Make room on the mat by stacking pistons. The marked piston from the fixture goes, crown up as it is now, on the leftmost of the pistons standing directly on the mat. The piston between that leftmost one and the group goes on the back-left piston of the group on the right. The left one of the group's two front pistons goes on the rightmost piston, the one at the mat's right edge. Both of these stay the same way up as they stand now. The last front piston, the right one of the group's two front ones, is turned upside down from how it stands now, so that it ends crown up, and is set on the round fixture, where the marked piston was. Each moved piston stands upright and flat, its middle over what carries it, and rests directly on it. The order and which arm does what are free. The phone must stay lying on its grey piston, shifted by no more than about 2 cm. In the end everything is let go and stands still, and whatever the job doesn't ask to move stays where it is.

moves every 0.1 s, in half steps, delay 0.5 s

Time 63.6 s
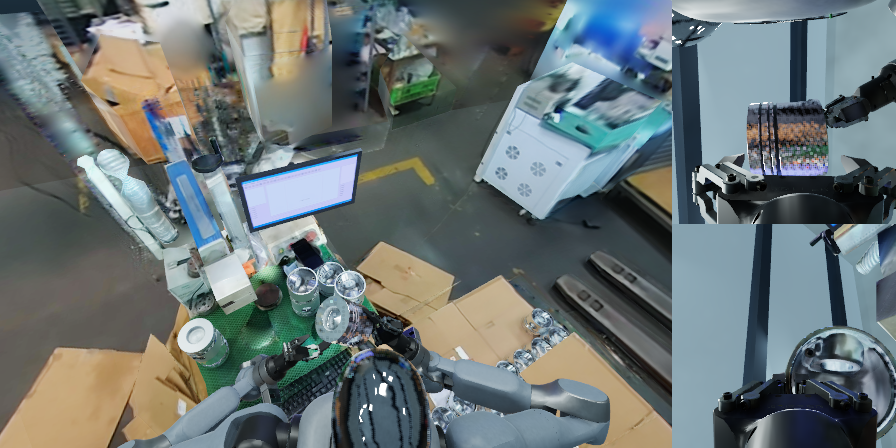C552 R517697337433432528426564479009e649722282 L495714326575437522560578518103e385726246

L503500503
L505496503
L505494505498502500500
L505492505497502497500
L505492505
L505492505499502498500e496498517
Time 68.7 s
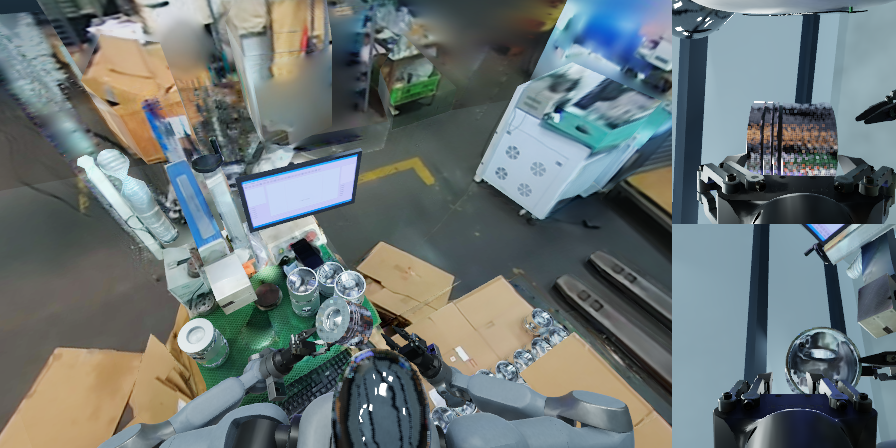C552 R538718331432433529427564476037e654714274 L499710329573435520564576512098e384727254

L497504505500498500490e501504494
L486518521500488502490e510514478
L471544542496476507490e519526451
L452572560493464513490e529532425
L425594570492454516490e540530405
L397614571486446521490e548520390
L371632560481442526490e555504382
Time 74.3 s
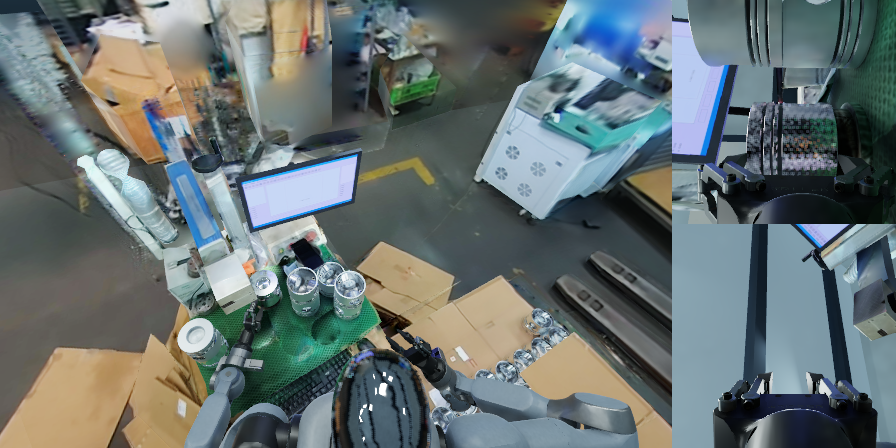C552 R539719331432433529427564476037e654713273 L429788387519501598500600499098e407752230

L499506498
L500506498
L500504500
hold
L498502491
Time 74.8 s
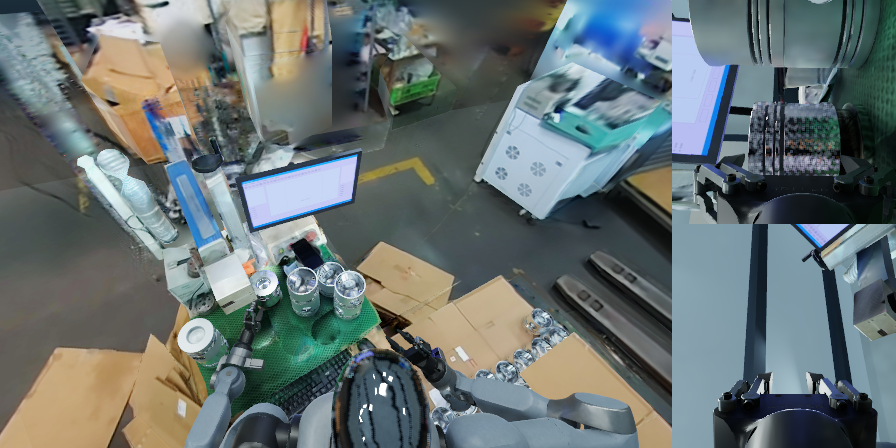C552 R539719331432433529427564476037e654713273 L429788387519501598500600499103e407752230

L498502485
L496500476
L497496472
L498498475
L494476457
L491452438
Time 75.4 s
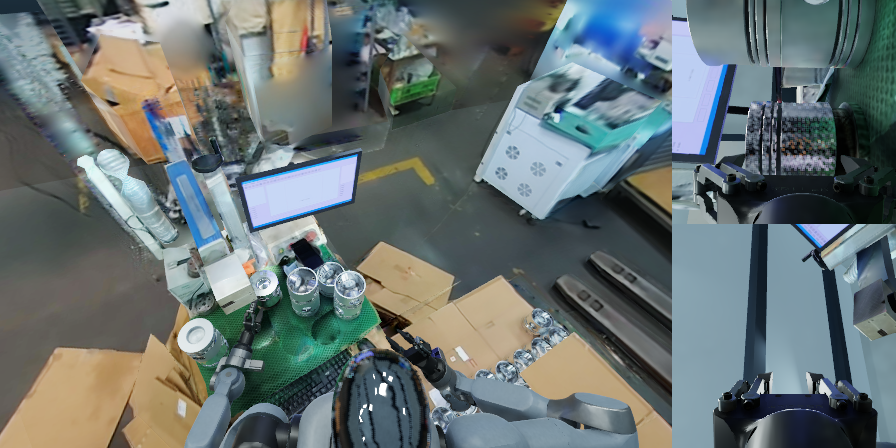C552 R539719331432433529427564476037e654713273 L428789385519502598500600498103e407751229

L493442430
L494438433
L500462461
L503484488
L502494500
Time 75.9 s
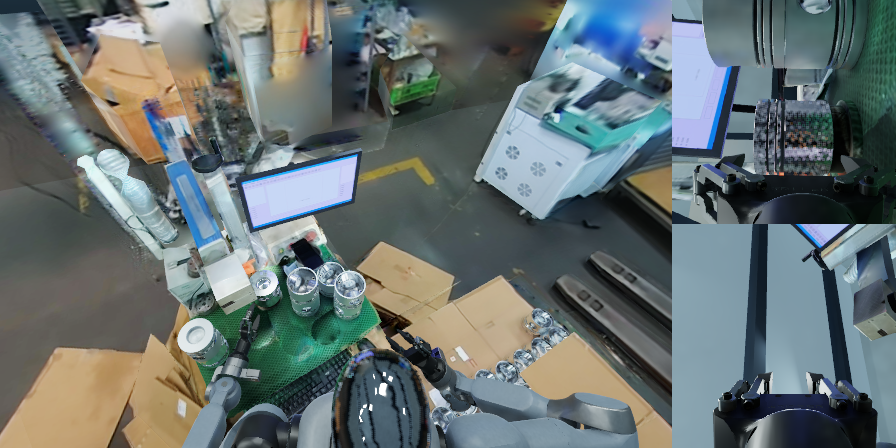C552 R539719331432433529427564476037e654713273 L426785375519502598500600498103e407745222

hold
hold
hold
hold
hold
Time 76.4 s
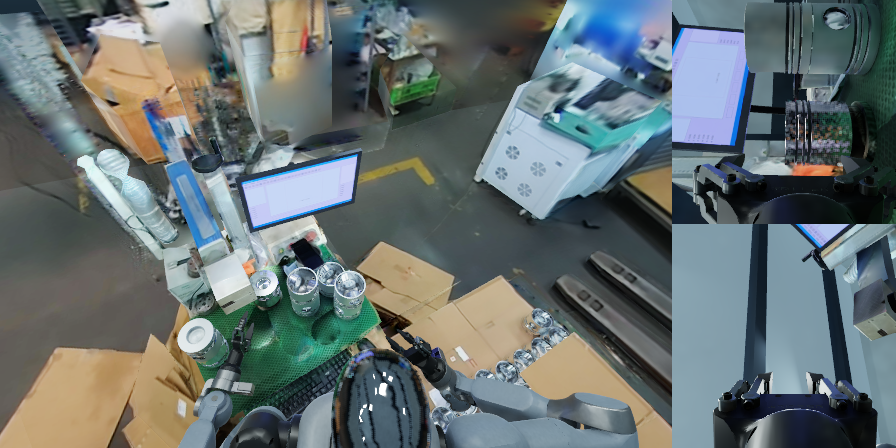C552 R539719331432433529427564476037e654713273 L425777367519502598500600498103e406735213

hold
hold
hold
hold
hold
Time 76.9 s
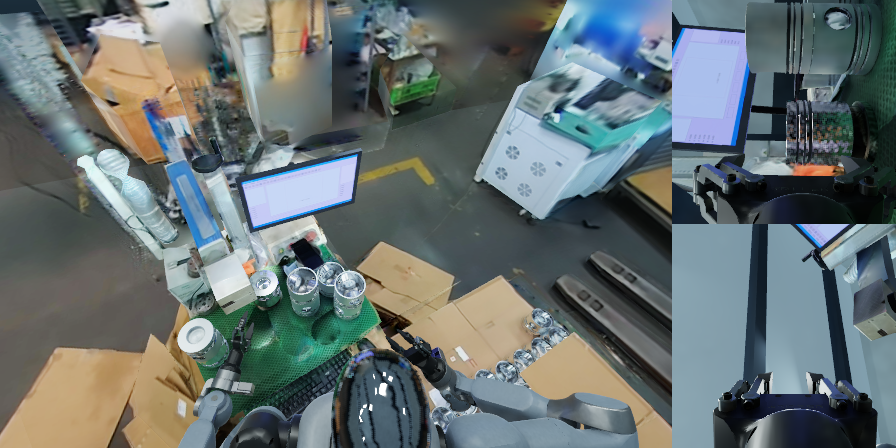C552 R539719331432433529427564476037e654713273 L425777367519502598500600498103e406735213

hold
hold
hold
hold
hold
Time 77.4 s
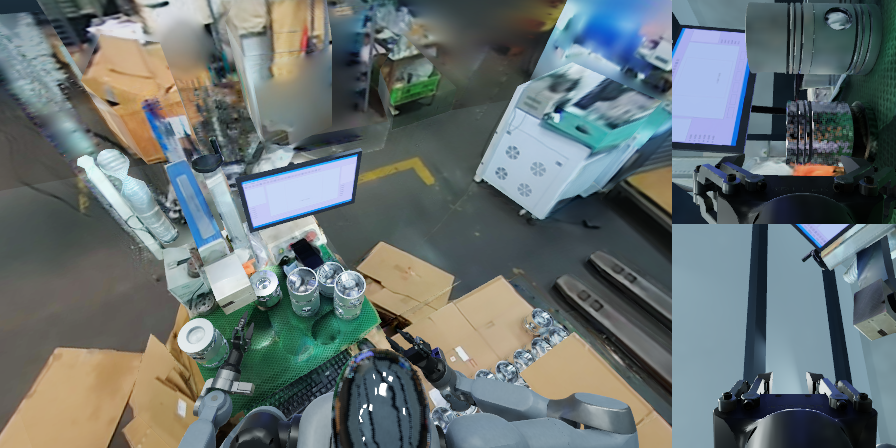C552 R539719331432433529427564476037e654713273 L425777367519502598500600498103e406735213

done
